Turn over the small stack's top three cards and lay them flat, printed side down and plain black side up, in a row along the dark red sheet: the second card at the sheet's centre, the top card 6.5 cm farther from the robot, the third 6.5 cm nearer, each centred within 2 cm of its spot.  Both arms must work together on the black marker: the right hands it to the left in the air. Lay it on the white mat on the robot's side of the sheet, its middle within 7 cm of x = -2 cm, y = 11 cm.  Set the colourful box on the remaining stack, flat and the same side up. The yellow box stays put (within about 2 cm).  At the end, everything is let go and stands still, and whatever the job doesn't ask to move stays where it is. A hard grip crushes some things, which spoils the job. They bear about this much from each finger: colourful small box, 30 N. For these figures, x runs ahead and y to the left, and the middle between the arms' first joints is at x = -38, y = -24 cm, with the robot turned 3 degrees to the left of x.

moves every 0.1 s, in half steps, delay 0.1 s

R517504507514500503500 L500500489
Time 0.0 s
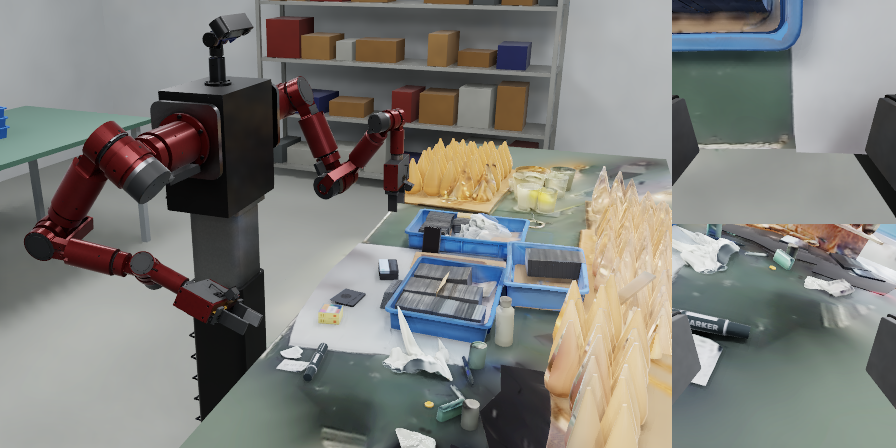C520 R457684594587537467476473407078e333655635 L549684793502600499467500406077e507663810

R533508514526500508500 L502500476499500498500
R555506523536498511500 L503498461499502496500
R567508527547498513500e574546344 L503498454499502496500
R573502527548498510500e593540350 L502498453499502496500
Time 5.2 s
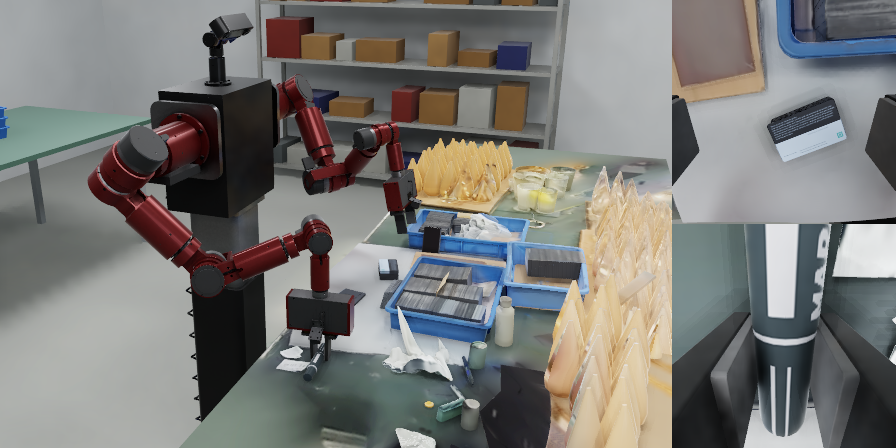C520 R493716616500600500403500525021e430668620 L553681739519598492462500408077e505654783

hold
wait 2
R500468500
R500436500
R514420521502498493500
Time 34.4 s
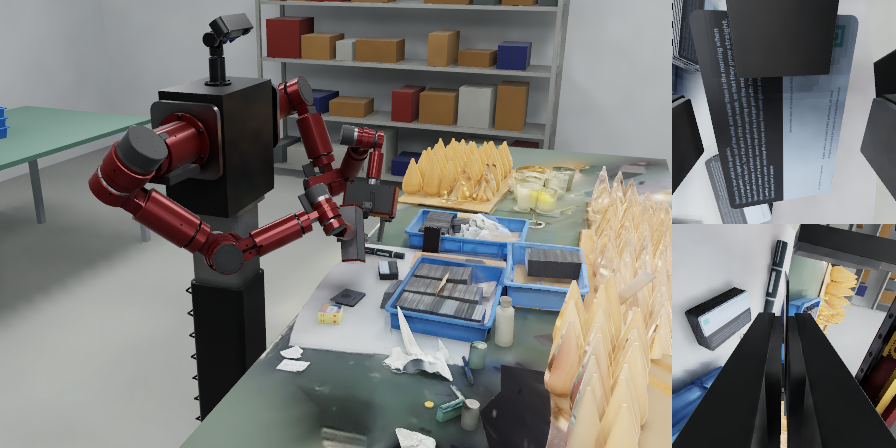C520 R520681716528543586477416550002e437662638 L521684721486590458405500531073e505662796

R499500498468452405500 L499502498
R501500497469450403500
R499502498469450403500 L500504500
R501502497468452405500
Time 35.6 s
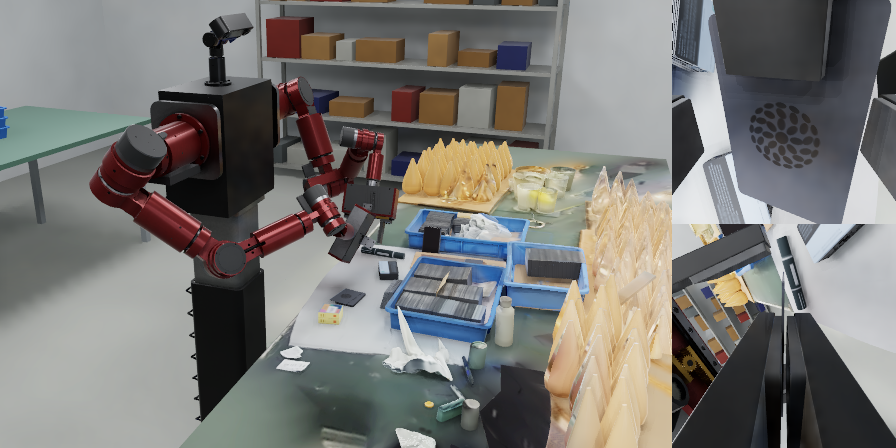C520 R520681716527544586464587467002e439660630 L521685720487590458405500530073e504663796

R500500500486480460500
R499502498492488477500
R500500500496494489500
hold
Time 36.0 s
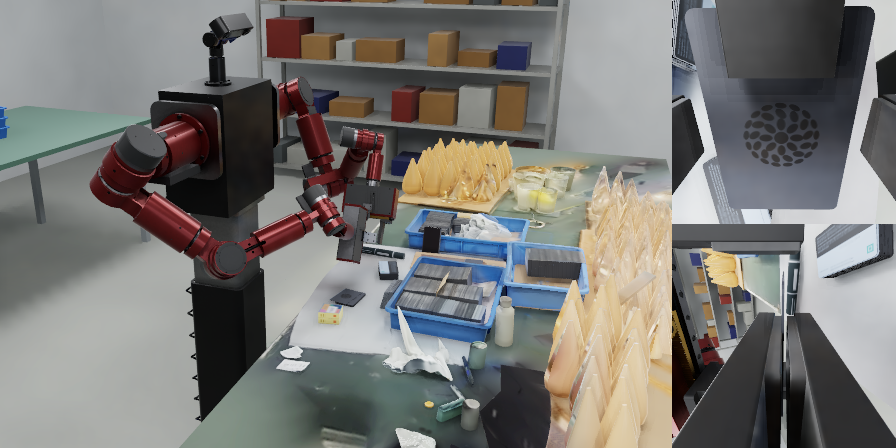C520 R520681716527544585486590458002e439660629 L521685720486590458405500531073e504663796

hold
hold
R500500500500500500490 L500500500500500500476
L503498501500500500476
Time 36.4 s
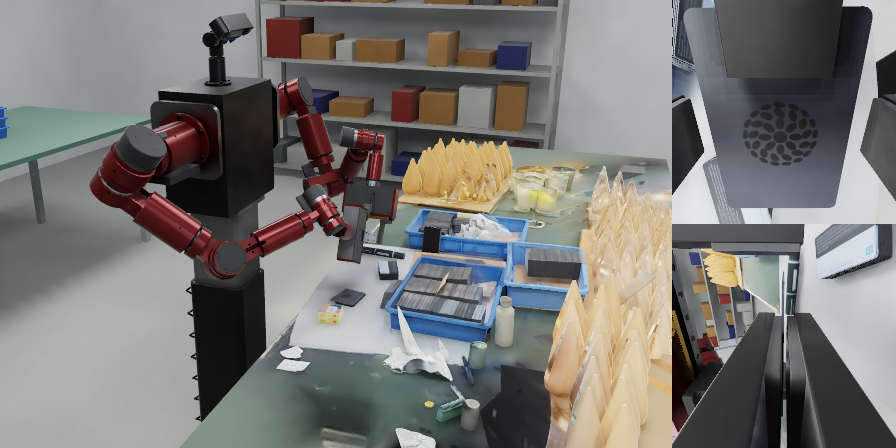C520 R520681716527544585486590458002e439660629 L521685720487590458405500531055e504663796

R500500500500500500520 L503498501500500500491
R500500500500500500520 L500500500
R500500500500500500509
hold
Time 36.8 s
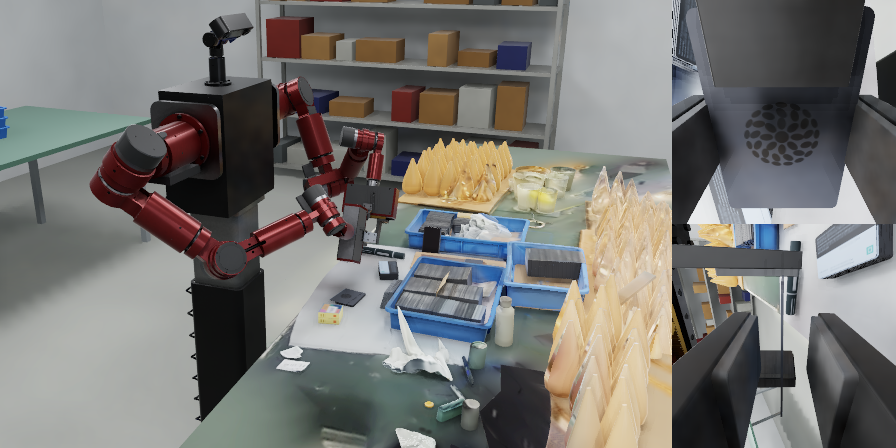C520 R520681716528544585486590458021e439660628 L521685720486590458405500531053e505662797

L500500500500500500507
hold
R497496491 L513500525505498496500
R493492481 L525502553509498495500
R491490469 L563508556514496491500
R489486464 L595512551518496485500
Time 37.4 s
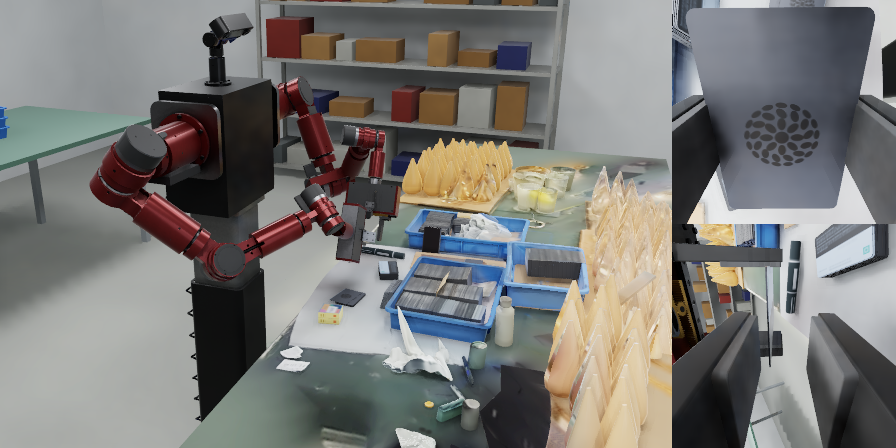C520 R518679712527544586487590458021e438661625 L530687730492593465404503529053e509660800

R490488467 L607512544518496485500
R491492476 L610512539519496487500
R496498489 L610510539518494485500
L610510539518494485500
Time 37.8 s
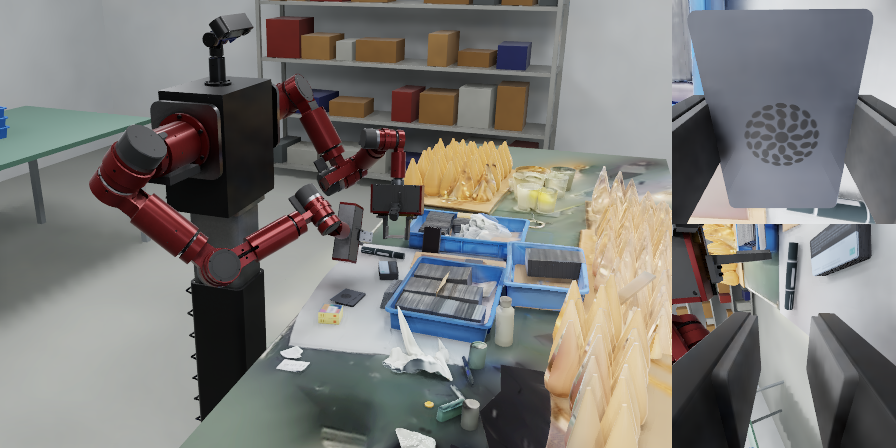C520 R517677708528544585486590458021e437662622 L553690738503597478404509527053e517651802

L610512539517496488500
L609510537517496488500
L607514538518496485500
L607516538520496484500
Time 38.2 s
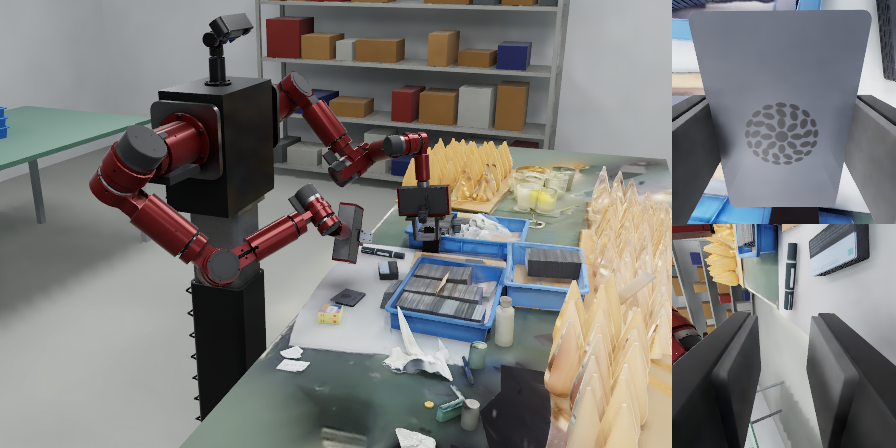C520 R517677708528544585486590458021e437662622 L576693746513599491405515526053e523642801

L587544530514496491500
L569572520505498496500
L534570511
L506552504
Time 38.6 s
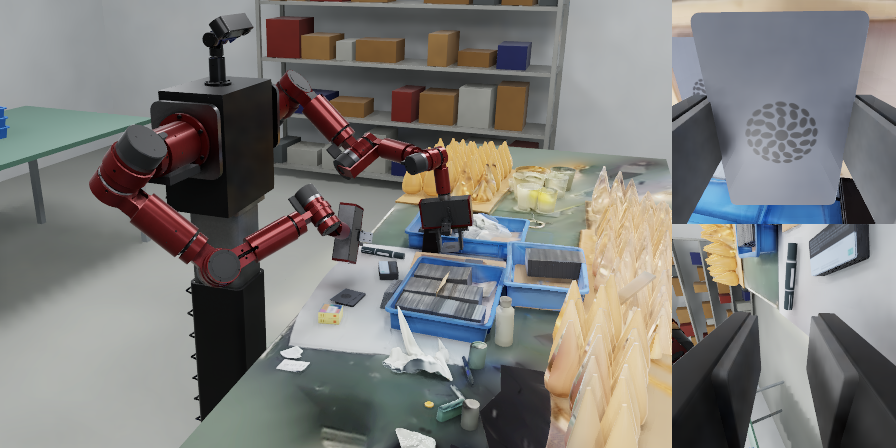C520 R517677708528544585486590458021e437662622 L588706750517598495405518526053e525637798

L498538501
L498530501
L497518499
L497512499
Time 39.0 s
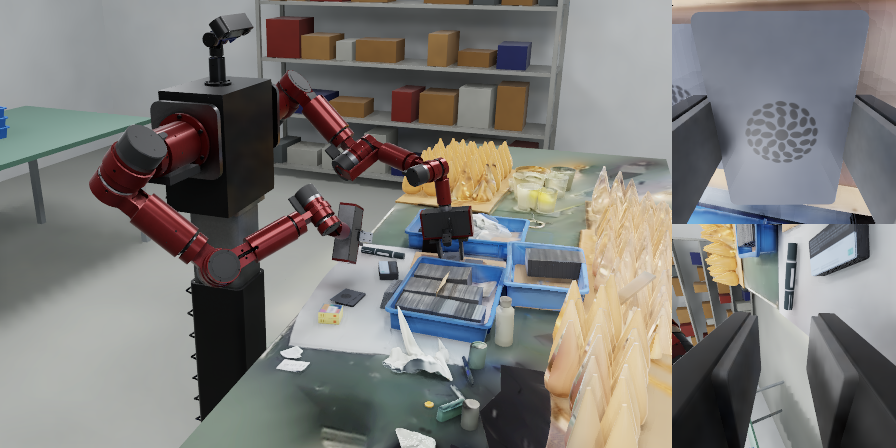C520 R517677708528544585486590458021e437662622 L588711750517598495405517526053e524637796

L500506500500500500514
L500502500500500500510
hold
hold
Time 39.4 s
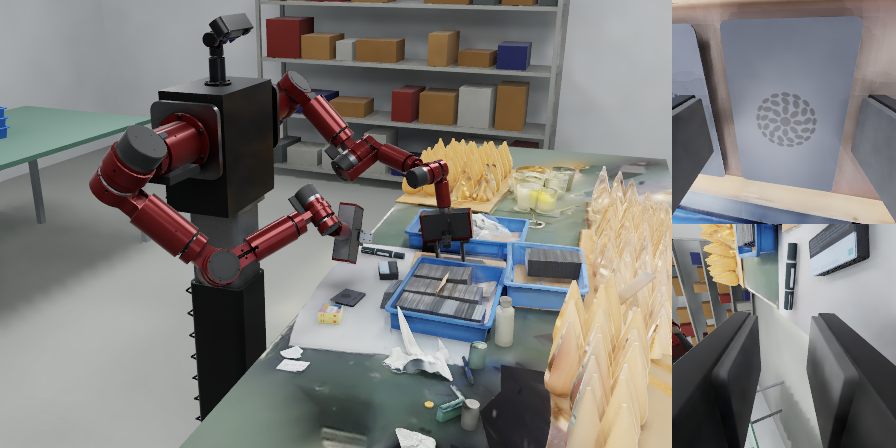C520 R517677708528544585486590458021e437662622 L588712750517598495405517526063e524637796

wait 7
L494472500501496502505
L489442498501494504505
L471420491500490506500
L455410487499486509500
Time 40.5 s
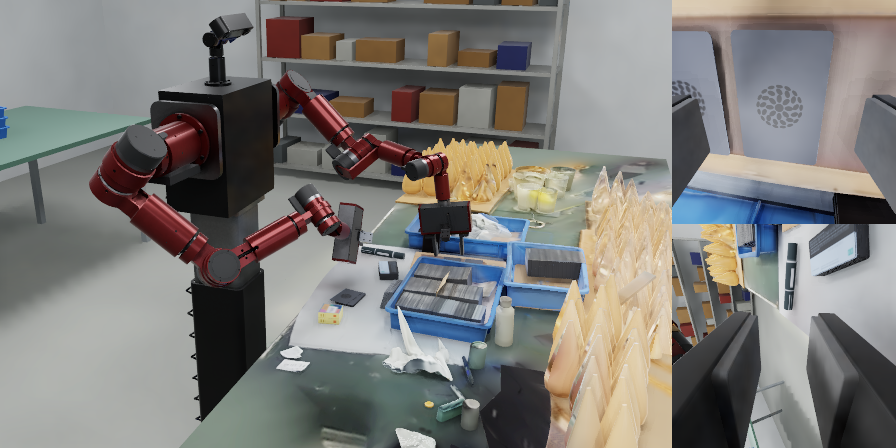C520 R517677708528544585486590458021e437662622 L584702749513599497403514521067e524637796

L427448475499486509500
L404486469501486508500
L390508467502488510500
L390512465501488508500
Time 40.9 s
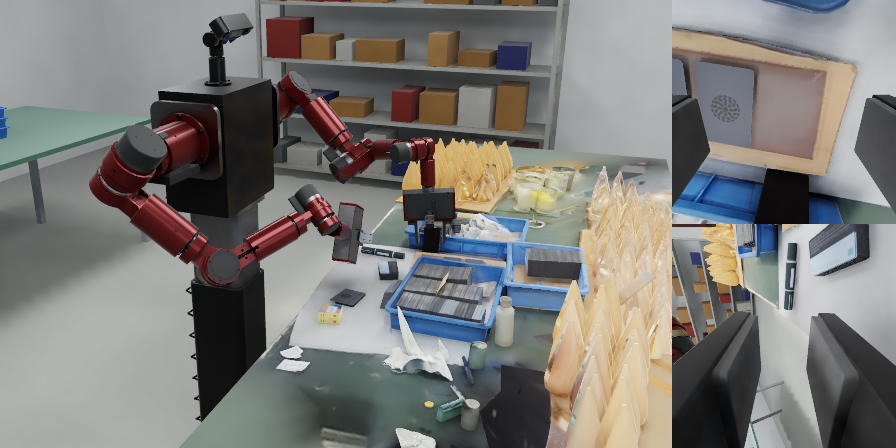C520 R517677708528544585486590458021e437662622 L565695744507600499401507510067e521643795

L388514466499488509500
L388514466499490509500
L411512472501492508500
L435510479500494506500
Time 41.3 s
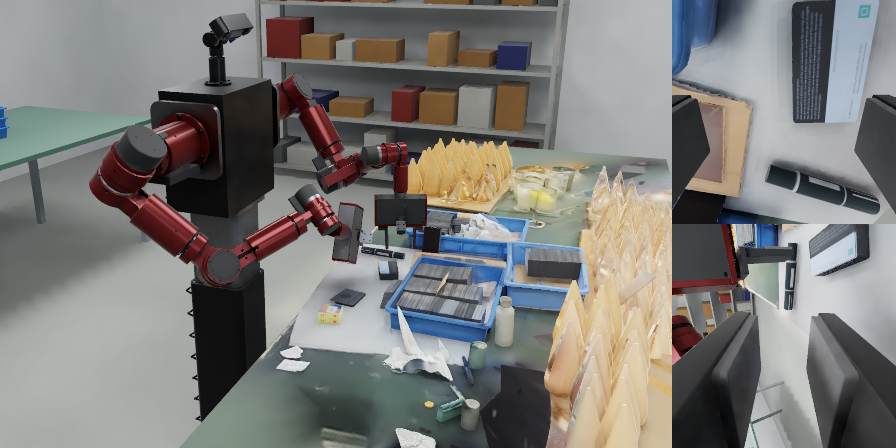C520 R517677708528544585486590458021e437662622 L542698737501600500400501501067e513652792

L468504488
L490502497
hold
hold
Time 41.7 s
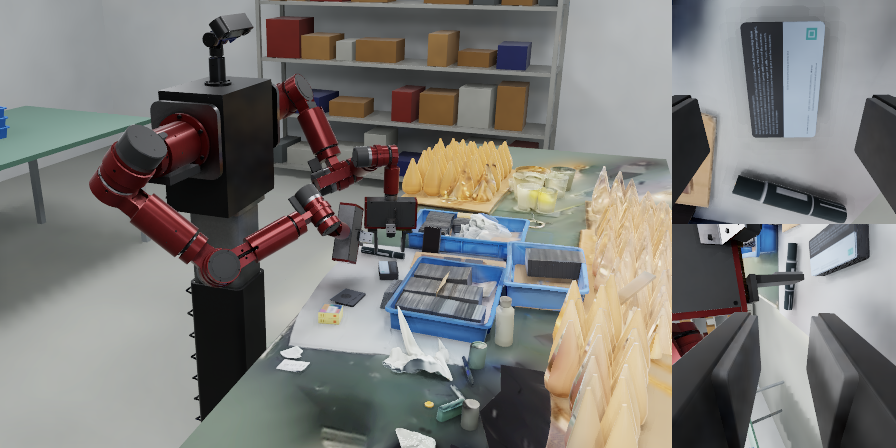C520 R517677708528544585486590458021e437662622 L540698736500600500400500501067e510654791

hold
L499516498
L499532498
L500548500
L499560498
L498546501
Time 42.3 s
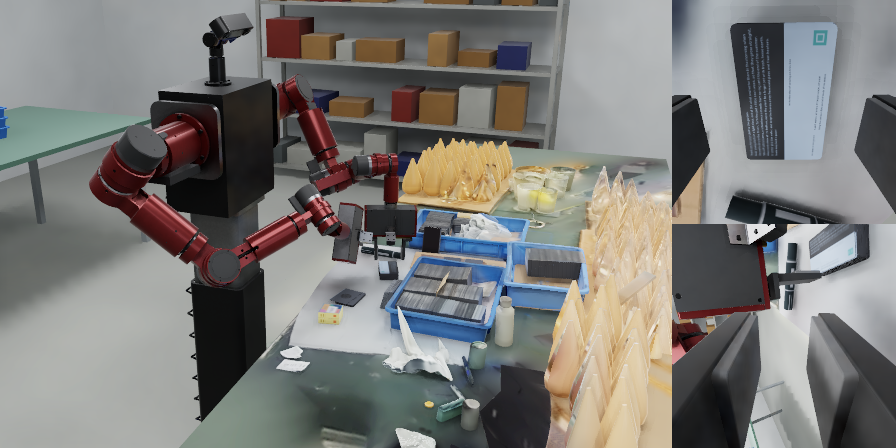C520 R517677708528544585486590458021e437662622 L540708735500600499400500500067e509656792

L499526503
L501514502
L498508501
hold
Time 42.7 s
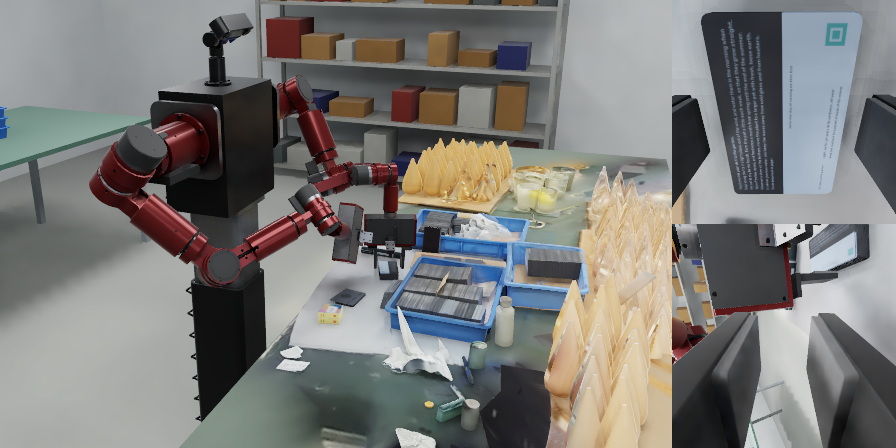C520 R517677708528544585486590458021e437662622 L540711736500600500400500500067e508657792

hold
hold
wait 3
L500500500500500500481
L501500502500500500481
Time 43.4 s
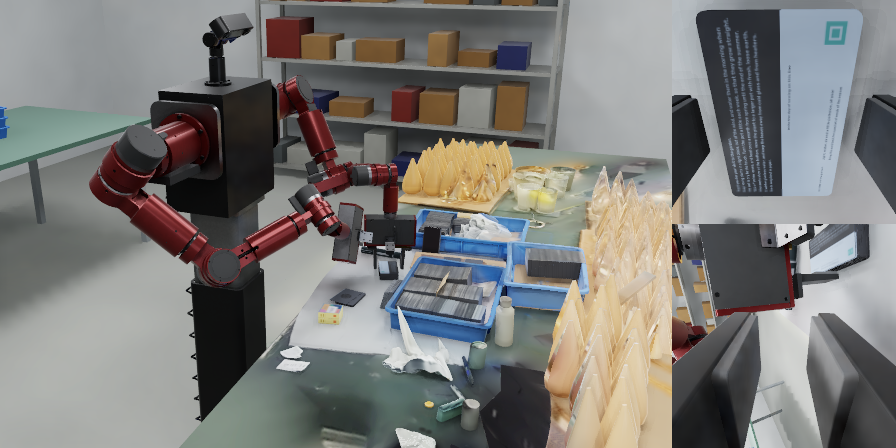C520 R517677708528544585486590458021e437662622 L540711736500600500400500500054e508658792

L501500502500500500493
hold
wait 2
L499474498500500500507
L499446498
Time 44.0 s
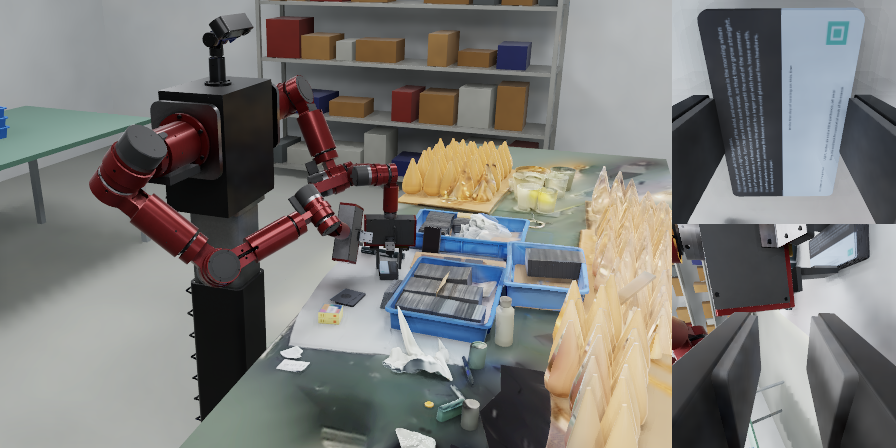C520 R517677708528544585486590458021e437662622 L539709736500600500400500501053e508657792

L486434484487506500500
L470434470477514502500
L458444466470520505500
L452450460464524507500
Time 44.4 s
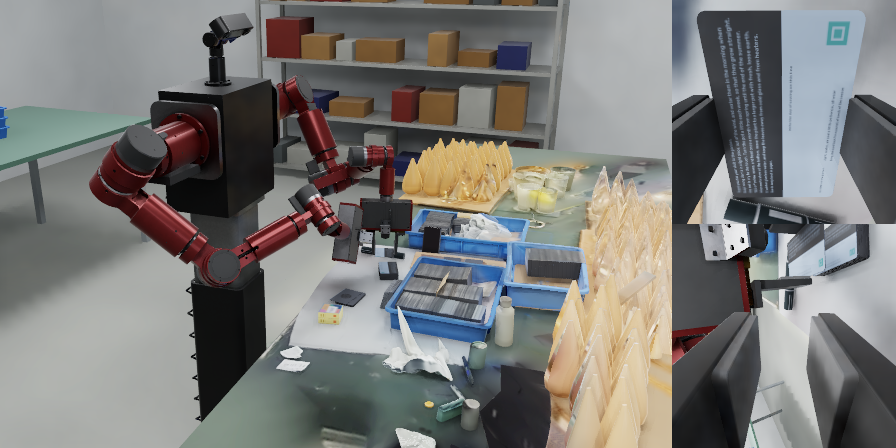C520 R517677708528544585486590458021e437662622 L532694729496598482401499513053e507658793

L447452459462524507500
L446450458462524507500
L457462469472518504500
L468472477480514503500
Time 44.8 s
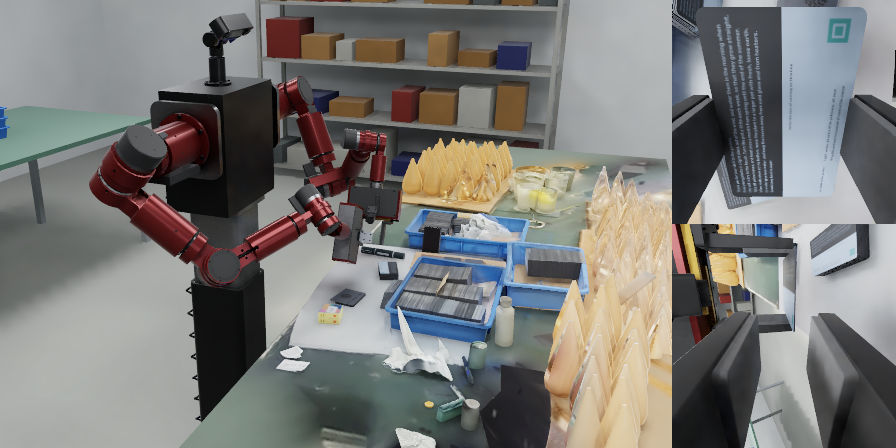C520 R517677708528544585486590458021e437662622 L522685722488591461404500529053e505662795

L483486489488508502500
L497496497
hold
hold
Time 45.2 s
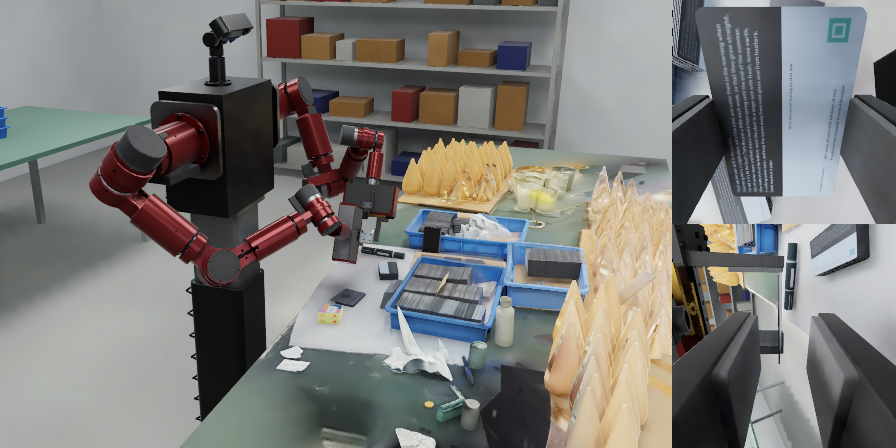C520 R517678708528544585486590458020e437661624 L521684721486590458405500531053e504663796

hold
R505506515500500500495
R512514532500500500495
R511514536
R510512533
R506508523
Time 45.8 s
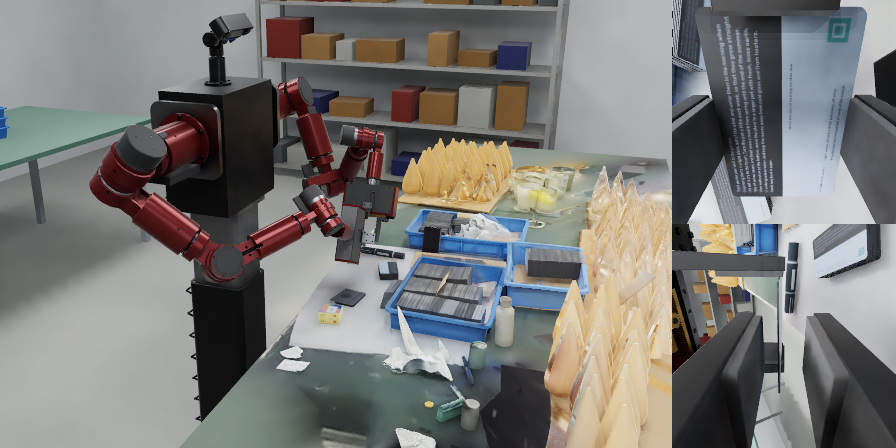C520 R520680714528544585486590458018e439660627 L521684721486590458405500531053e504663796

R503502514
R502500506500498500495
R501500502499498498495
R500500500499500498493
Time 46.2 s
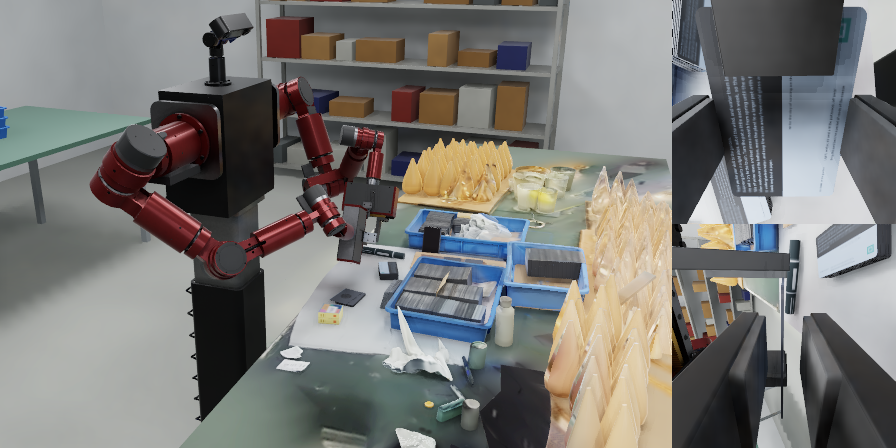C520 R520681716527544586487590458012e440660628 L521684721486590458405500531053e504663796

R500500500500500500494
R500500500501500502495
R500500500500500500495
hold
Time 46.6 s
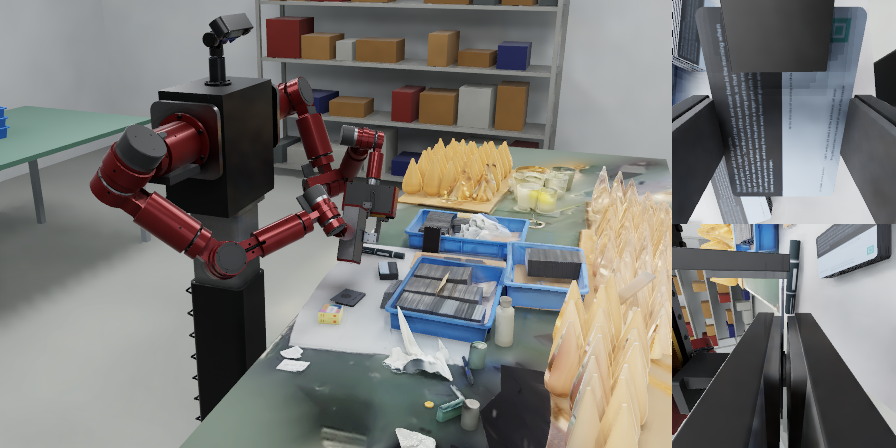C520 R520681716527544586487590458002e440660629 L521684721486590458405500531053e504663796

hold
hold
hold
R500500500507512521500 L500500500500500500520
R500500500513522542500 L500500500500500500520
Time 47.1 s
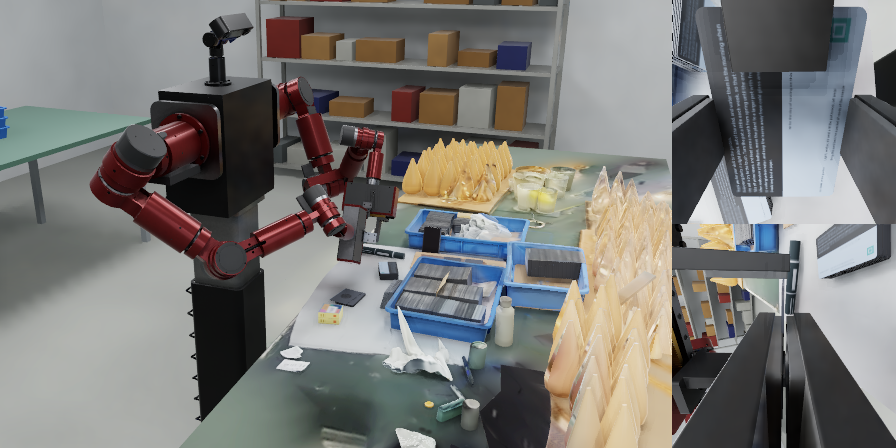C520 R520681715527544585474589462002e439660629 L521684721486590458405500531068e504663796

R500500500522534568506 L500500500500500500507
R500498500530546589500
R500500500530550595500 L500502500
R499500503530548595500e490508531 L499504498
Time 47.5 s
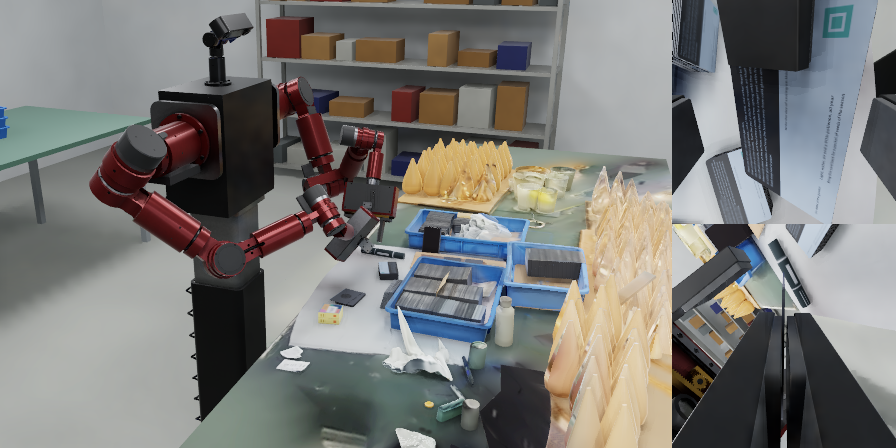C520 R520681715528544585421562493002e438661632 L521684721486590458405500531073e504663796

R499500503532548595500e491508533
R499496504533550597500
R501498502530550595500 L500502500
R501500502532548595500 L500504500
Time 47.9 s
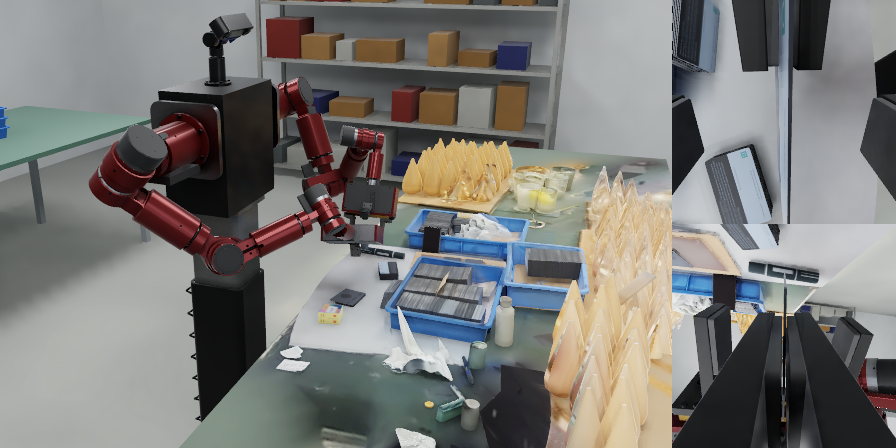C520 R520681715527544585410480539002e437662637 L521685721486590458405500531073e504663796

R498500501532548595500 L499504498
R498500501530550595500
R499498503529548592500
R501498502529544587500
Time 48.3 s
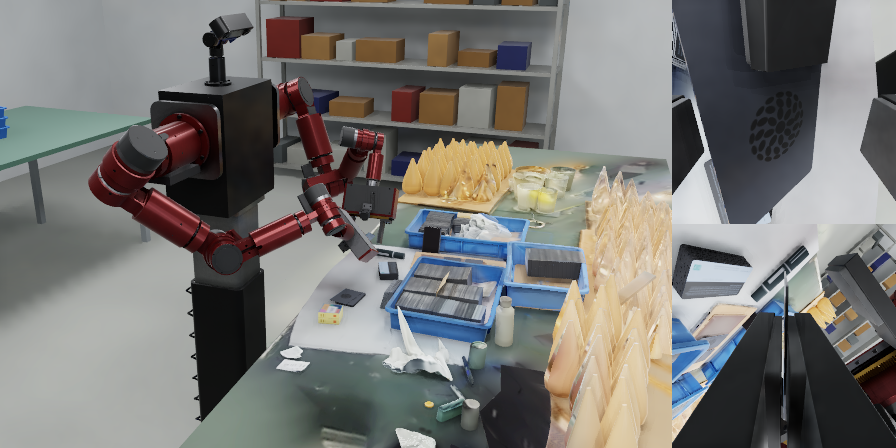C520 R520681715528544585457426552002e436662641 L521685720487590458405500531073e503663796

R501498502525538574500
R501500502520532561500
R499500503514520540500
R498500501508512523500
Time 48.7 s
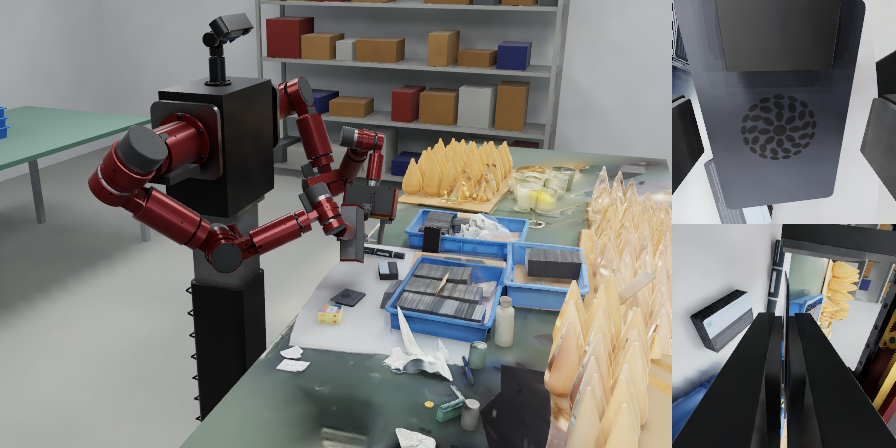C520 R520681715528544586510410543002e435662643 L521685720487590458405500531073e503663796

R500500500504506511500e502500489
Re504500488
R501504496
hold
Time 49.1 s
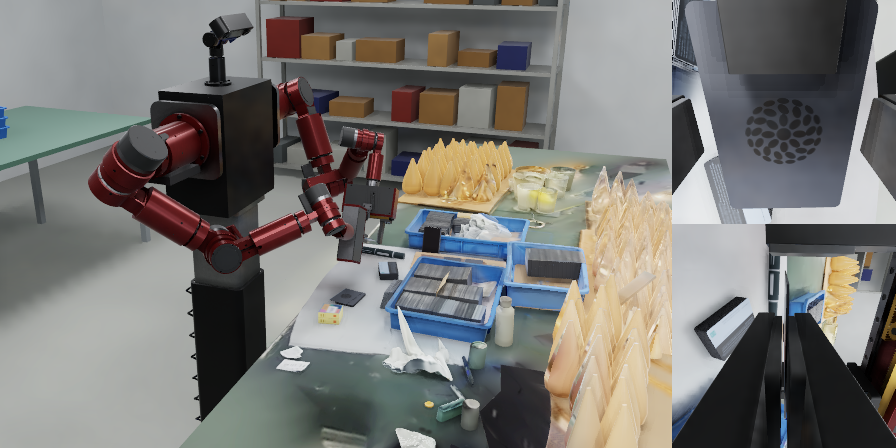C520 R520681716527543586513410541002e435662642 L521685720487590458405500531073e503663796

hold
R500500500498500501490 L500500500500500500476
L498500501500500500476
R500500500500500500520 L498500501500500500491
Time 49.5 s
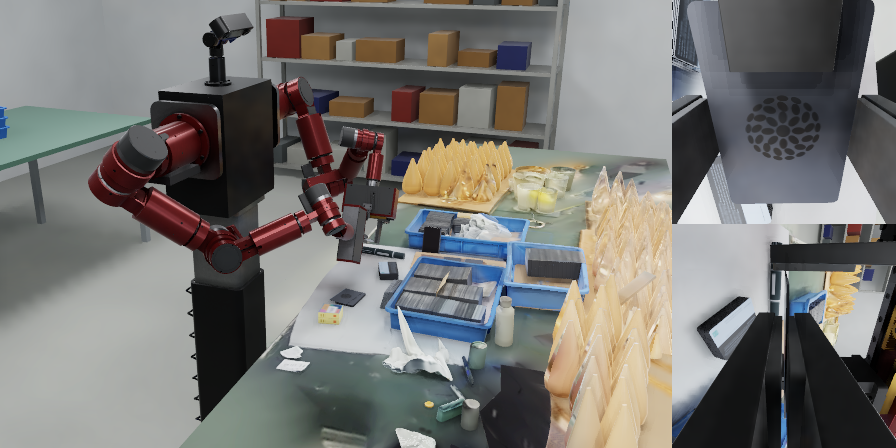C520 R520681715527544586513410542007e435662642 L521685720487590458405500531053e503663796

R500500500500500500520
R500500500500500500509
hold
L500500500500500500507
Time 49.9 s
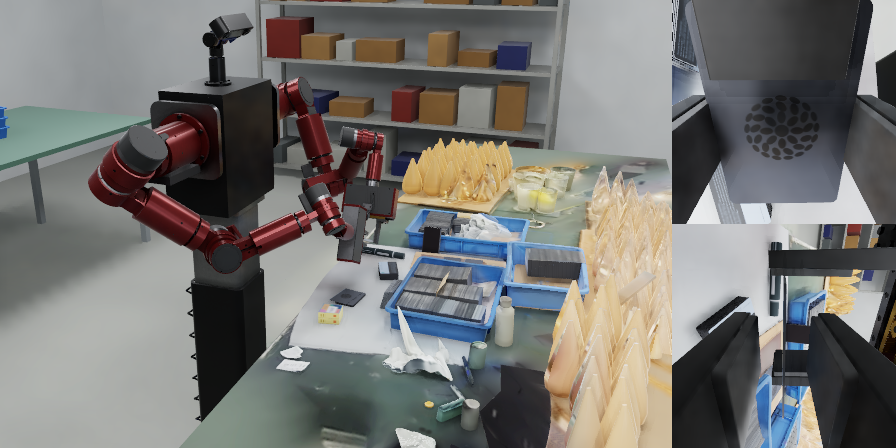C520 R519680715527544586515410541021e434663641 L521685721487590459405500531053e504662797

hold
R492490473504506511500 L511500526506498498500
R483478447507510521500 L523502553511498496500
R474496422510514528500 L557512563518498491500
R470514411512516534500e468530452 L584520563521496488500
R465532402514520540540e462532452 L596522559521496488500
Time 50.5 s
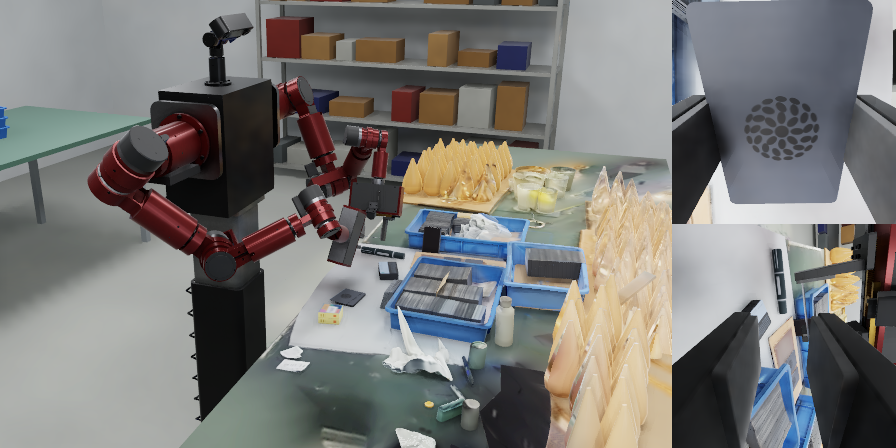C520 R513680699526543587540414531029e430668634 L534689734493595471404502529053e510659801

R463542396515522541540 L599526556522496490500
R461544397516522543538 L599524556524496489500
R461544397516522543517 L599524556524496489500
R470534415514520544500 L598524554522496490500
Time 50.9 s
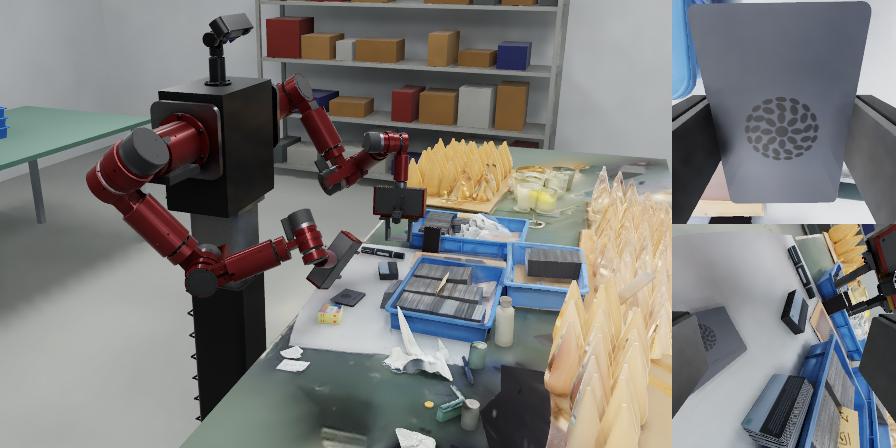C520 R506688680526541587566426515075e423672627 L552694744500599485404504528053e517653804

R476526434510520545500 L598524554521496488500
R480520444508520546500 L589542547516496492500
R478518446508518546500 L581558537511498496500
R479514448508518546500 L544558522508498497500
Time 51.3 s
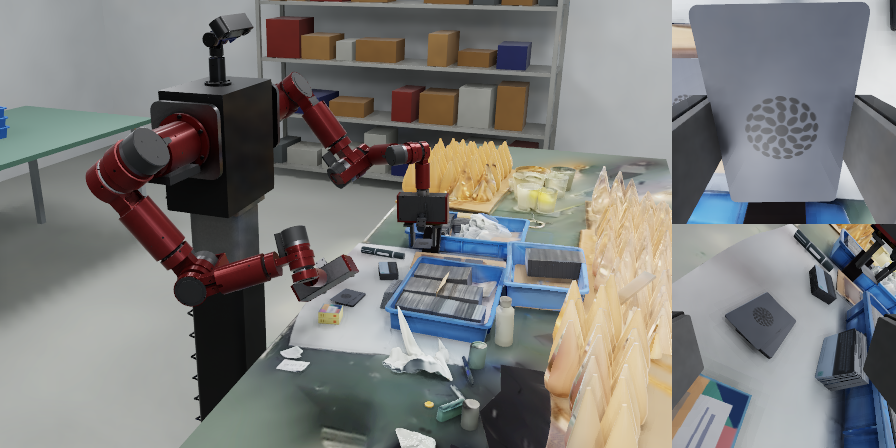C520 R501693668523544587589454499075e420673621 L571703753506600497404506527053e521647804

R482514449508518546500 L511550507
R482514449508518546500e503498486 L498540501
R482512449506520547500e504498488 L498528501
R486508462507516536500 L498518501
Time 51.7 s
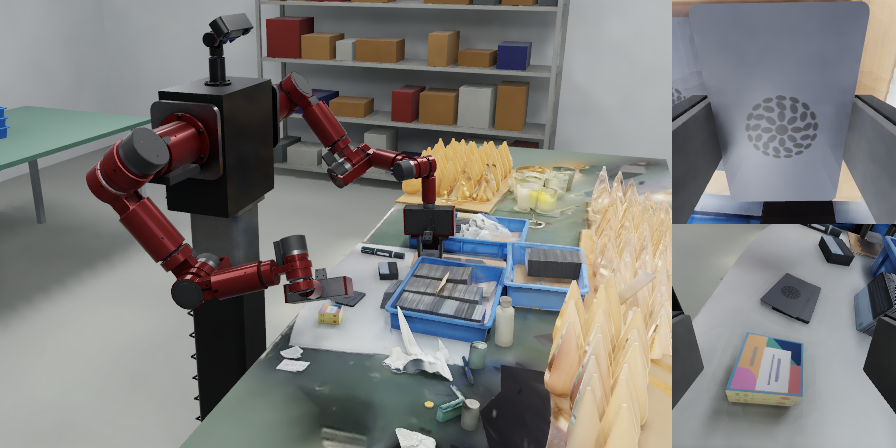C520 R496696656519547586598491483075e420673617 L573712754507600498404507526053e521647804

R490508472505510526500 L498512501
R495504485502506512500 L500506500500500500514
R500500494 L500502500500500500509
hold
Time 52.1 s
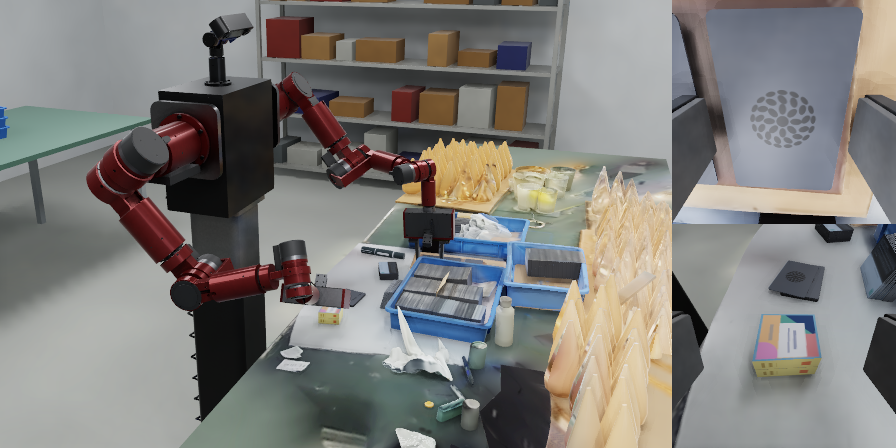C520 R495696653518547586598500479075e420673616 L573713754507600498404507526063e521647803

hold
hold
hold
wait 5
R504516511500500500491 L498486501500500500508
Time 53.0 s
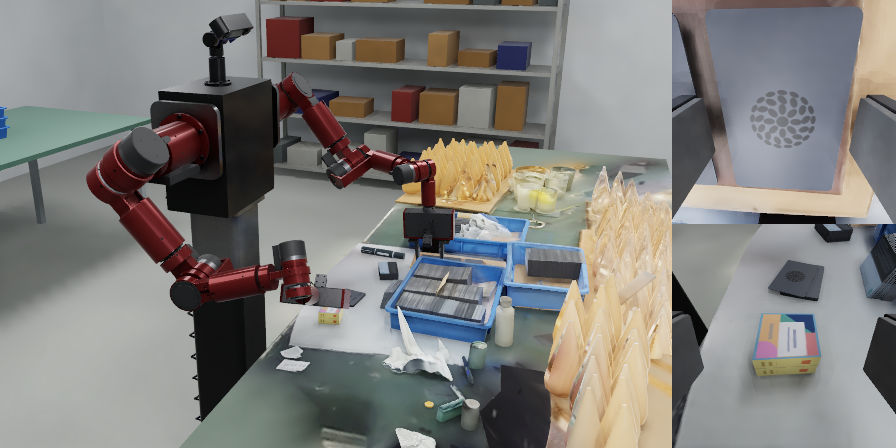C520 R495697654519547586598499479073e420673616 L572712754507600498404507526065e521647804

R507530521500500500491 L494470502500500500508
R508546533 L492456503
R510556539 L492446503
R506542530 L492442503
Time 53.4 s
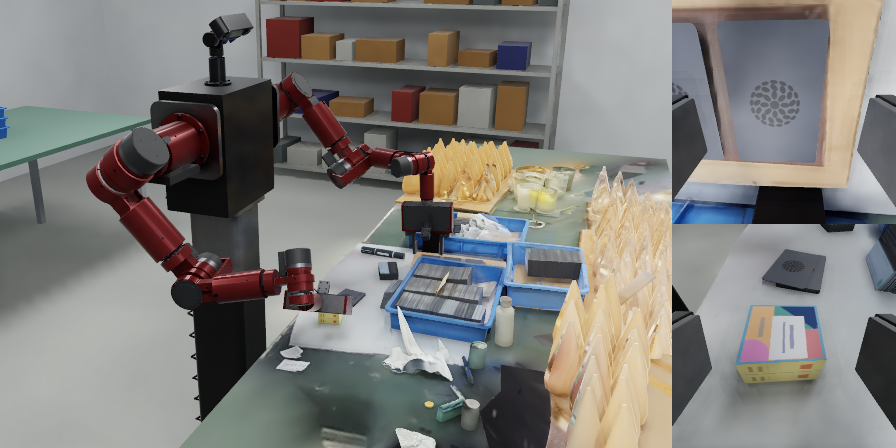C520 R497706659519547586598499479068e420673618 L570704755506600499404506526070e522646805

R502526518 L492442503
R502514510 L494456502
R501508508 L496468499
R499504504 L498482501
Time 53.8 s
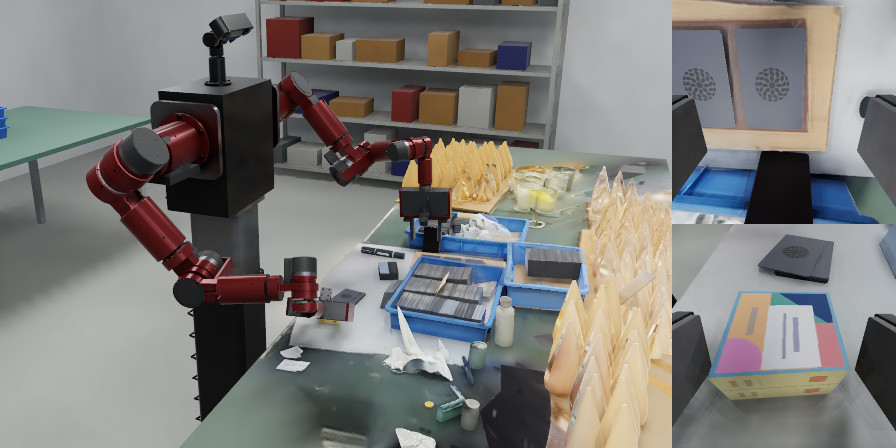C520 R498709662519547586598499479067e421673620 L569695755506600498404507526070e523645805

L500494500
hold
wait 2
R500502500500498500495
R500502500500498500495
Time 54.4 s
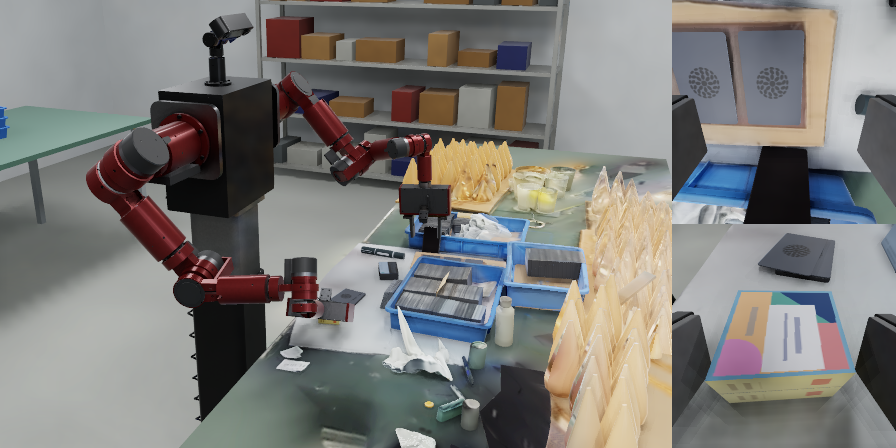C520 R498710662518547587598500480064e421673620 L569694755507600498404507526070e523644805

R500498500500500500495
R500500500500500500495
R500502500500500500495
R500500500500500500495
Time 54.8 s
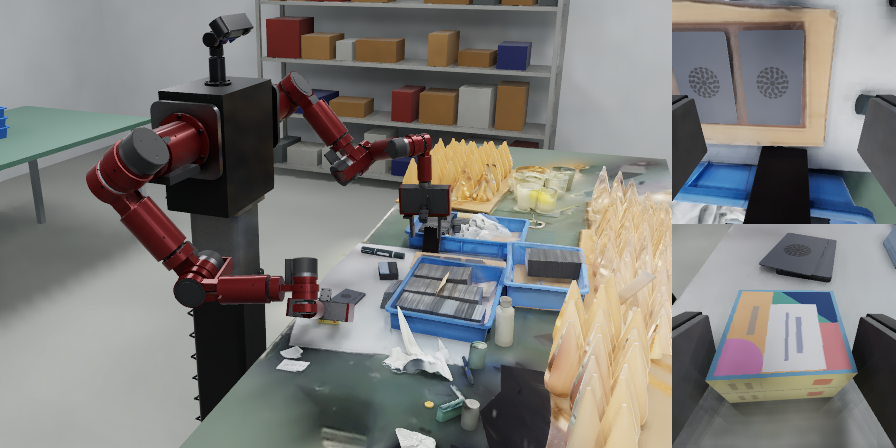C520 R498710662518547587598499480058e421673620 L569694755507600498404507526070e523644805

R500500500500500500495
R500500500500500500495
R500500500500500500495
R500500500500500500495
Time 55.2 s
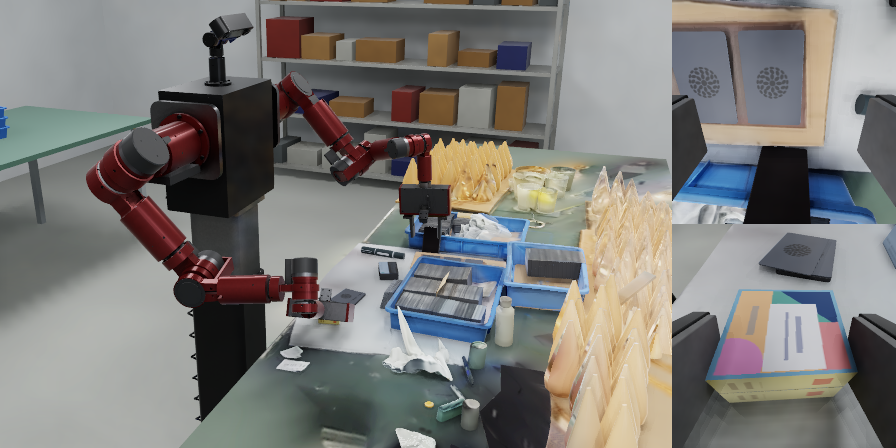C520 R498710662518547587598499480054e421673620 L569694755507600498404507526070e523644805

R500500500500500500495
R500500500500500500495
R500500500500500500508
R501470502 L482494481496502501500
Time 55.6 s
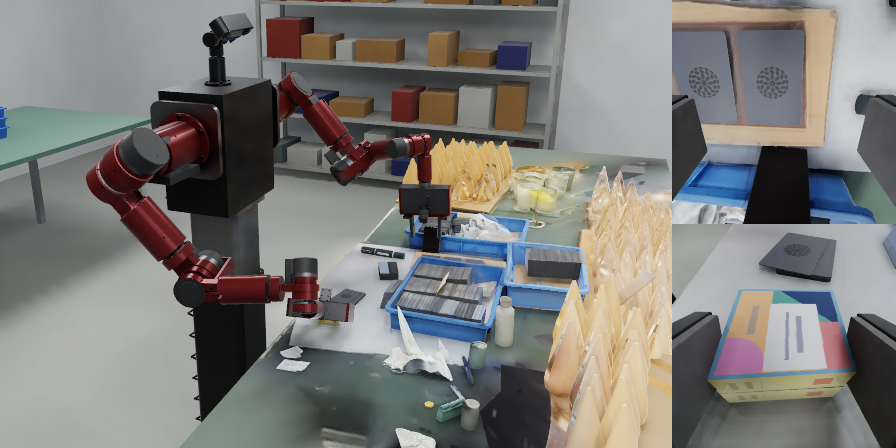C520 R498710662518547587598499480053e421673621 L569694755507600498404507526070e523645804

R501440502 L462486460492502503500
R519434536494508506500 L442480438489502506500
R535436568490516512500 L429476426486502507500
R544446593491514510500 L424474419486502507500
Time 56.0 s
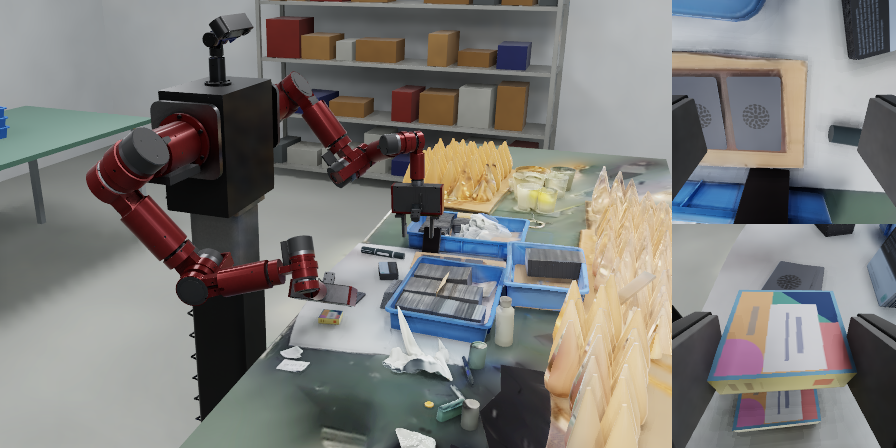C520 R502697668521552583596504473053e423672625 L558690744503600491404505526070e520646800

R550460599492512507500 L424476419486502507500
R556464601503502497500 L424474419486504507500
R559466600512494485500 L423474421486504507500
R549472576510494488500e534474537 L422474420486504507500
